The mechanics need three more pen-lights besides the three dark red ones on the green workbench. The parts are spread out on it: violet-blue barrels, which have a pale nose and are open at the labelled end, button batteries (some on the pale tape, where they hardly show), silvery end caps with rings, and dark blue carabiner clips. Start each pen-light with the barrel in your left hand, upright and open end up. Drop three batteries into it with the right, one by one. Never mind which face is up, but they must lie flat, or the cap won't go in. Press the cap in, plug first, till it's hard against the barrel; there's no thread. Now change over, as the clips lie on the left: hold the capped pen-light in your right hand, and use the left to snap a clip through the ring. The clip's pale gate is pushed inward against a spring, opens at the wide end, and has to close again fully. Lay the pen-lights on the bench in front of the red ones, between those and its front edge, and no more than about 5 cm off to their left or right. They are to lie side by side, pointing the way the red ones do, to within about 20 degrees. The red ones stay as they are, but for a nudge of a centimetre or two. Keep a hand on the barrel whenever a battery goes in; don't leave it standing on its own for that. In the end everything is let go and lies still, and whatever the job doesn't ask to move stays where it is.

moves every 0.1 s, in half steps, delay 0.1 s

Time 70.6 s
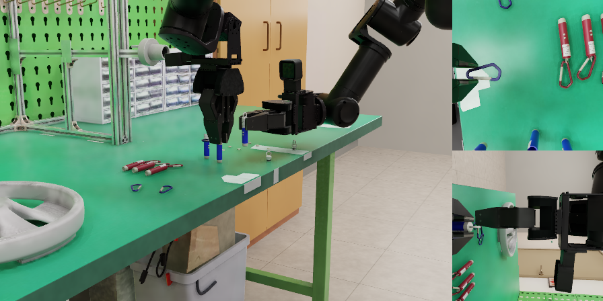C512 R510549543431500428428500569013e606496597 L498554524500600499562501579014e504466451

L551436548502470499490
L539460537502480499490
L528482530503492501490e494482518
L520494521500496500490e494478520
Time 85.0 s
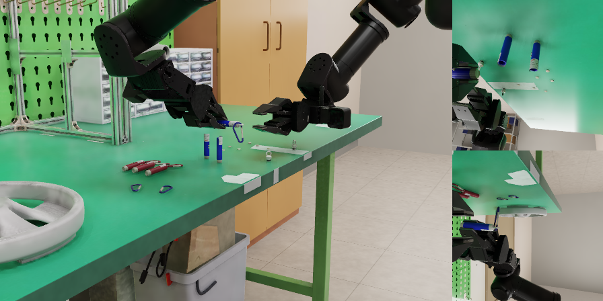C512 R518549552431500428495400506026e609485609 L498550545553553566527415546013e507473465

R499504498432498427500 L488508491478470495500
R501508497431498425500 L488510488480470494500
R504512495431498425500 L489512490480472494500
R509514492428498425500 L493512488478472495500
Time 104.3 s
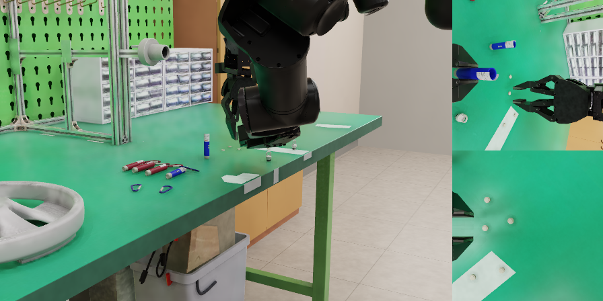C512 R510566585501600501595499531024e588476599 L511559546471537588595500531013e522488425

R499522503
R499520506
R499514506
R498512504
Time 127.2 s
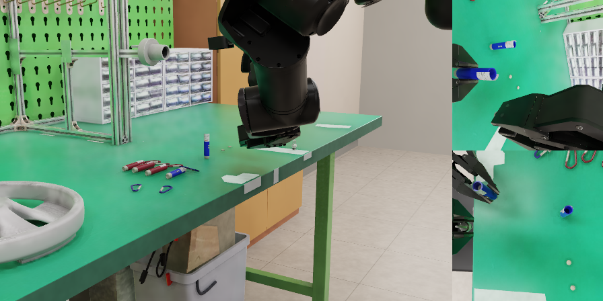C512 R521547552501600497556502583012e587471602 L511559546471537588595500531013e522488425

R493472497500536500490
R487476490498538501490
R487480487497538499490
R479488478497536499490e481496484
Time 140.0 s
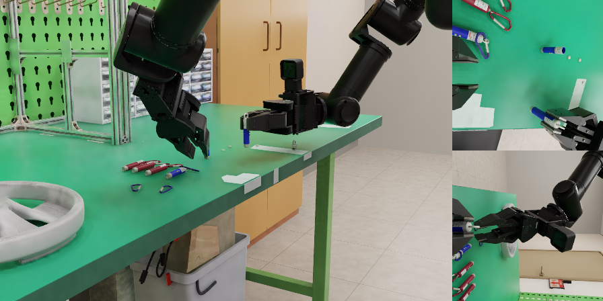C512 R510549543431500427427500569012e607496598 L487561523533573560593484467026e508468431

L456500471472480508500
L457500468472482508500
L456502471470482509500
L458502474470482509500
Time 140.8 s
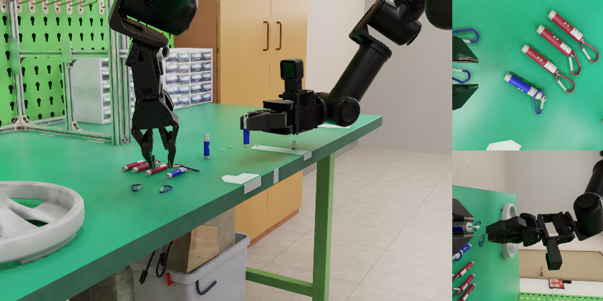C512 R510549543431500427427500569012e607496598 L469564507509596525599489506026e504461440

L457504472474484507500
L472502485483490506500
L479504489487490506500
L480508487486490504500
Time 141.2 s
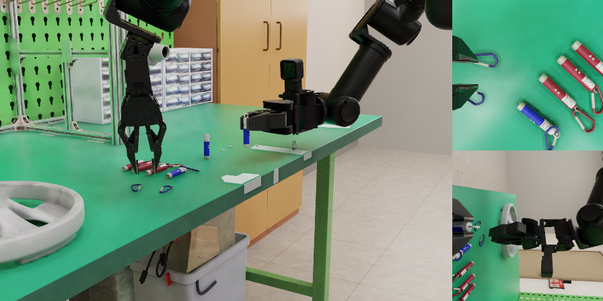C512 R510549543431500427427500569012e607496598 L462565502502600510598496518026e502461449

L481510488488492503500
L487510490489494502500
L492508491492496502500
L500512496
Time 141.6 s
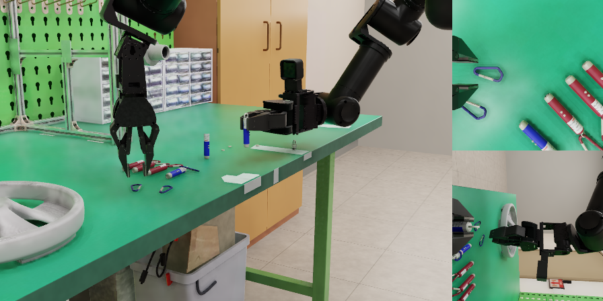C512 R510549543431500427427500569012e607496598 L458566500500600502597500523026e502462454

L503518498
L505520497
L505522497
L505516497
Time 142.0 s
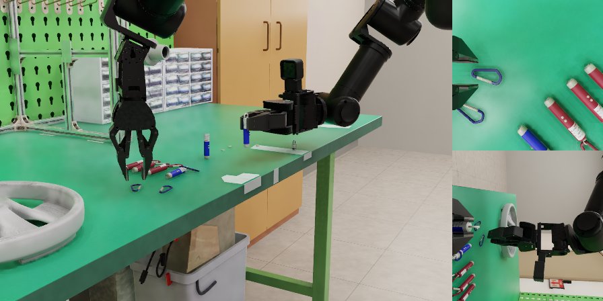C512 R510549543431500427427500569012e607496598 L457568499499600501597501524026e503463456

L505510497
L503506498
L503506498
L504506500
L504506500
L503504498
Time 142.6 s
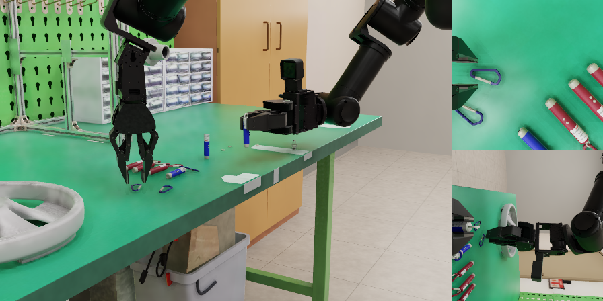C512 R510549543431500427427500569012e607496598 L458569499499600501597501524026e503464456

hold
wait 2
L502508499
L501514497
L500516496
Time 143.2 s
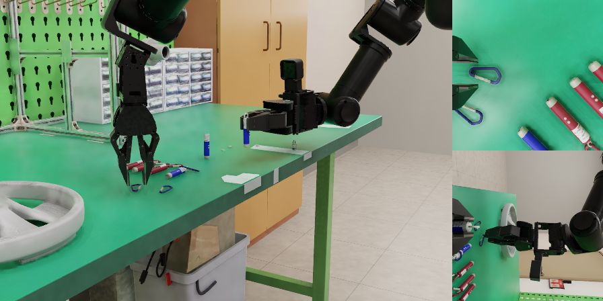C512 R510549543431500427427500569013e607496598 L458571499499600501597500524026e503465456

L501514497
L502514499499498498500
L501514497
L499508498
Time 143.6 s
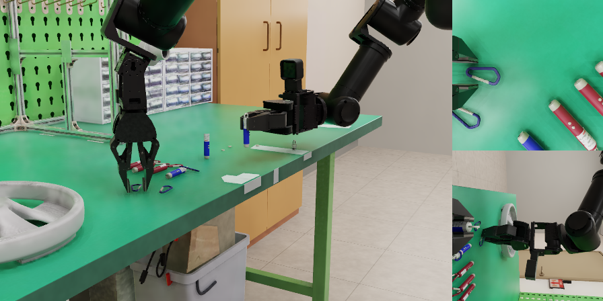C512 R510549543431500427427500569013e607496598 L458574498500600501597500524026e503466457

hold
hold
hold
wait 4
L502502499498500501474
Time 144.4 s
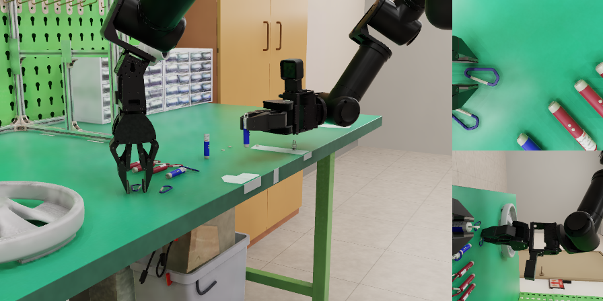C512 R510549543431500427427500569013e607496598 L458574498500600501597500525026e504467458

L502502499498500501474
L502502499500500500485
L502502499500500500488
L502502499500500500488
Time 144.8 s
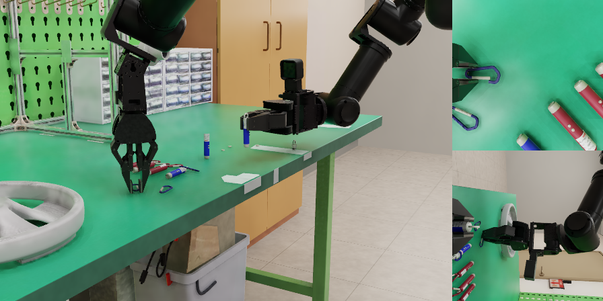C512 R510549543431500427427500569013e607496598 L458574498500600500597500525013e504466457

L502502499500500500488
L507474496
L513446494500496500490
L534430502501480502490
L559432513502468503490
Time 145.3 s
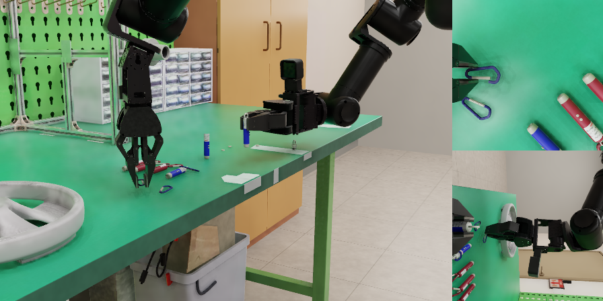C512 R510549543431500427427500569013e607496598 L462569496500600499596500529013e503464454

L564450531504470500490
L557468543503474498490
L550474547502476499490
L550476547502476499490e500504504
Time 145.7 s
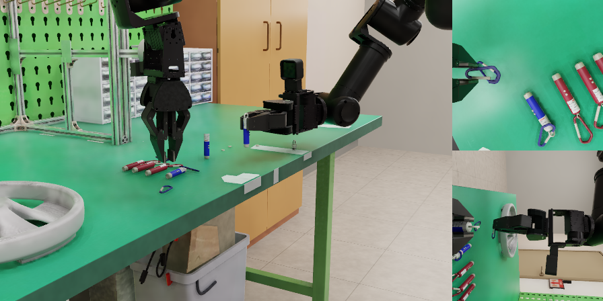C512 R510549543431500427427500569013e607496598 L472560501499600499588501547013e503465449

L549476545502474499490e499496498
L541474540499476503490
L541470543501476502490
L547474542500476500490
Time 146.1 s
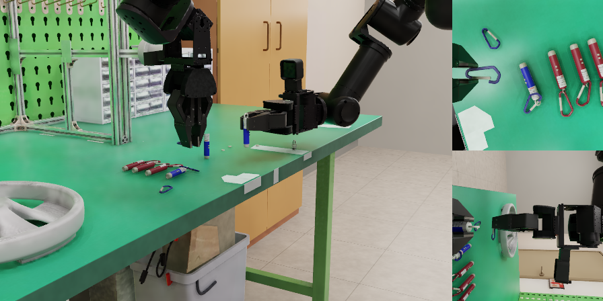C512 R510549543431500427427500569013e607496598 L484554512500600500576500565013e504466449

L550478540500478500490
L554478542500478500490
L554478542500476500490
L554478542500478500490
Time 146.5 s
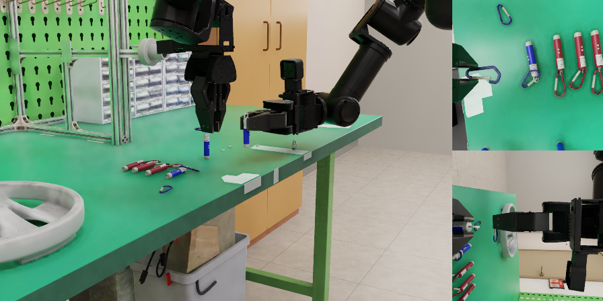C512 R510549543431500427427500569013e607496598 L494549521499600500563501578013e504467448

L555476544502478499490e496490509
L553476545502480499490e493482516
L537476538501486502490
L519482523501494502490
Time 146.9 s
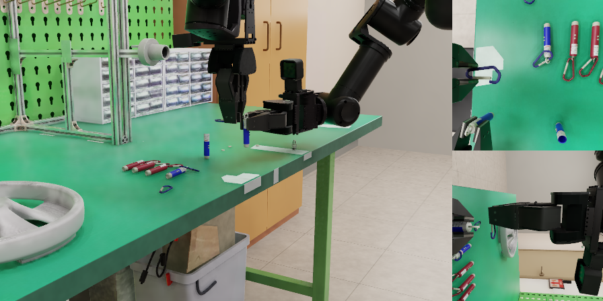C512 R510549543431500427427500569013e607496598 L505546529500600500549500587013e504467449

L517490520501496502490
L516492523501494502490e495484519
L522494524e492480521
L510492517501498502490
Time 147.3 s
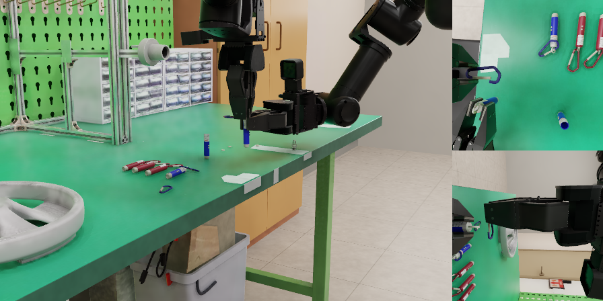C512 R510549543431500427427500569013e607496598 L509545533500600500545500589013e503466452

L509492515
L508496514
L508498514e495484519
L509500511e495480519
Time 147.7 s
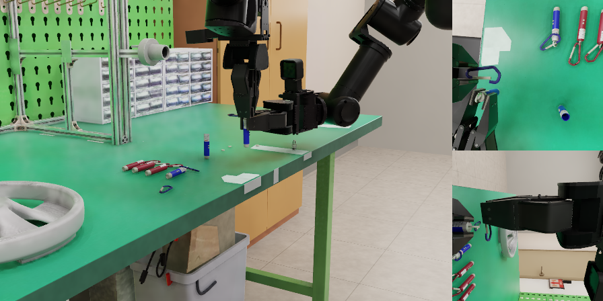C512 R510549543431500427427500569013e607496598 L512545536500600500544499590013e503465454

L503496512
L502496511
L500494507
L496494505
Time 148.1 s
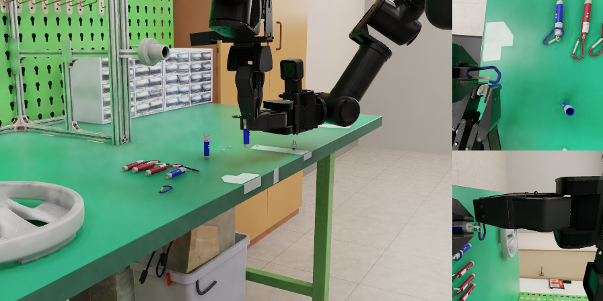C512 R510549543431500427427500569013e607496598 L513545537500600500544500590013e503463457

L496494505
L498494504
L497494502
L497496502
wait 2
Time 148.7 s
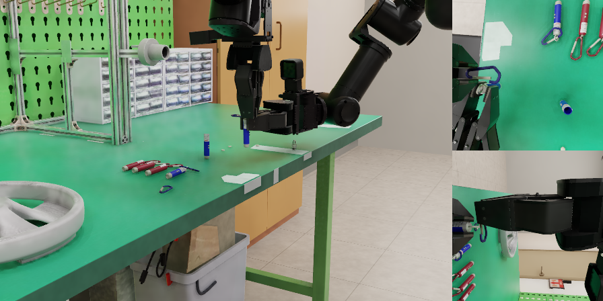C512 R510549543431500427427500569013e607496598 L513545538500600501544500590013e503463457

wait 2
L504502500500510500490
L509504499498522501490
L507502503498518501490
L504500507500508500490
L503500505
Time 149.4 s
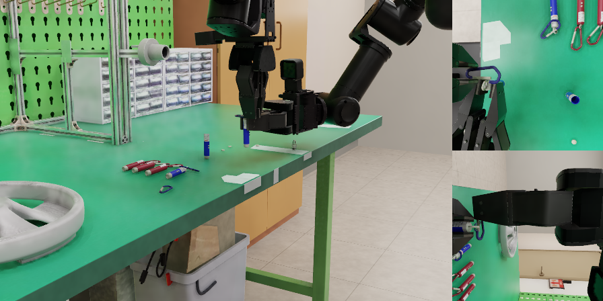C512 R510549543431500427427500569013e607496598 L514545538500600500553500585013e502462459

L506502506e496486509
L506502506e496484509
L503498505
L503498505
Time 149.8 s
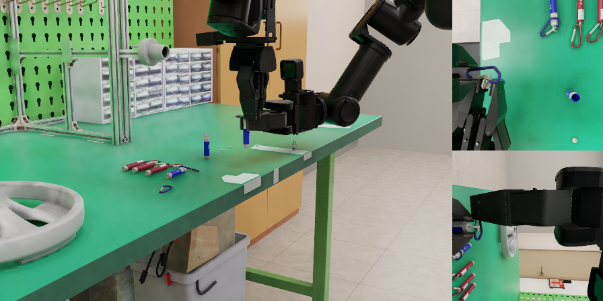C512 R510549543431500428428500569013e607496598 L515545538500600500554501584013e502461460

L502498503
L502498503
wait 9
L502500499
hold
L504500495
L506502491
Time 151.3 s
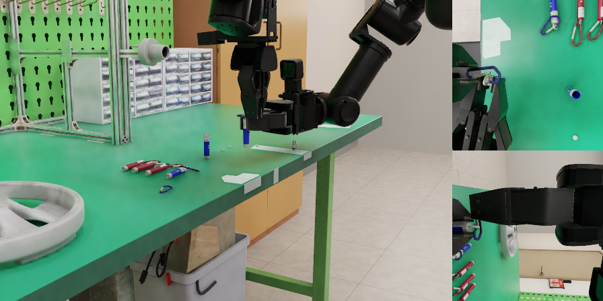C512 R510549543431500428428500569013e607496598 L515545539500600500554500584013e502460460

L505502490
L504504488
L504504488
L506504487e498490497
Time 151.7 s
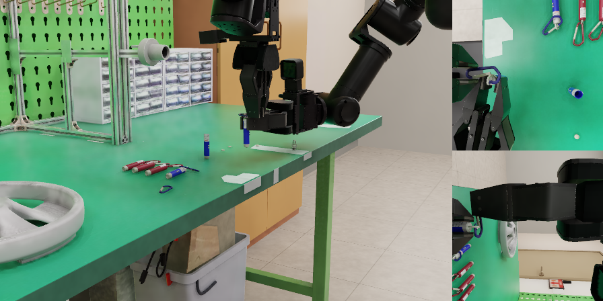C512 R510549543431500427427500569013e607496598 L516545538499600501554500584013e502460459

L505506490e499490498
L504504491
R498500504 L502504492
L499504494
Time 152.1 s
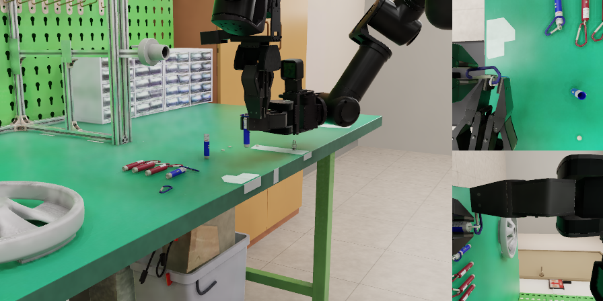C512 R510549543431500427427500569013e607496598 L517545537500600501554500584013e502459459

L499504494
L499504494
L500502496
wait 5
L500500500500500500516
L500500500500500500516
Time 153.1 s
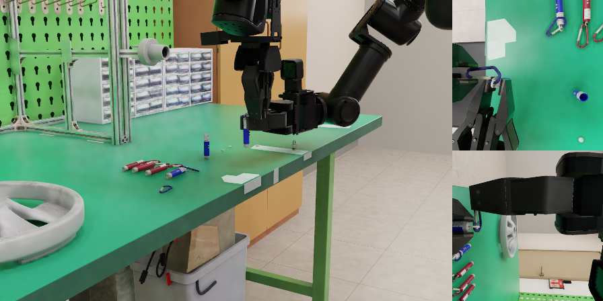C512 R510549543431500427427500569013e607496598 L517545537500600500554500584014e502459459

L500500500500500500513
hold
hold
hold
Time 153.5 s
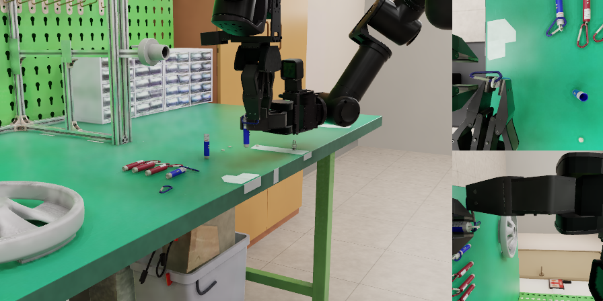C512 R510549543431500427427500569013e607496598 L517545537500600500554500584027e502459458

hold
L498476501502500499500
L497452502503500498500
R500500500532500532490 L485460509517504490500
R500500500561500566490 L477482512526506482500
R497504499569500575490 L465500505527502479500
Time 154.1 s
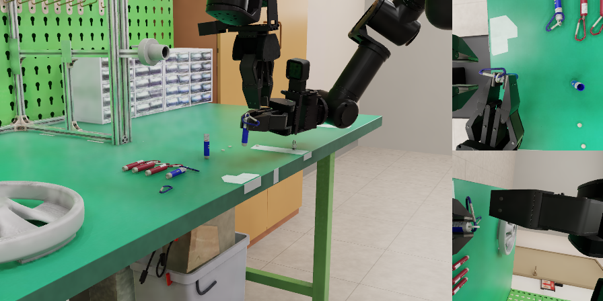C512 R511549543431500428430477567013e605496597 L517539538506599508556490582028e501457455

R496502498572500575490 L471508506529502478500
R497496499579498583490 L473514502527504479500
R495486503586496595490e509450560 L476514503526504477500
R494474506593496605490e530458564 L474512504526504477500
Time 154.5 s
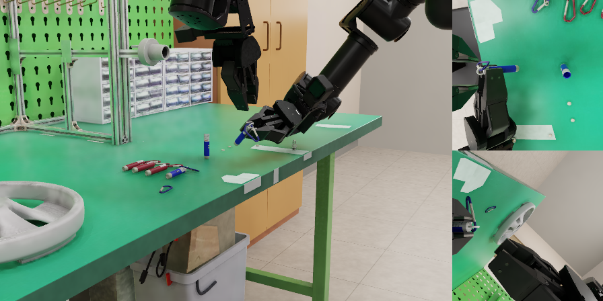C512 R511553542431504428450425544013e600492596 L511539540523593528556464575028e502458449

R493466507592496612490e540468558 L473514502526504477500
R494460501557496578490e528482534 L474514504526502477500
R498468497520498532490e514492515 L475516506526502477500
R501490497 L478514506528504476500
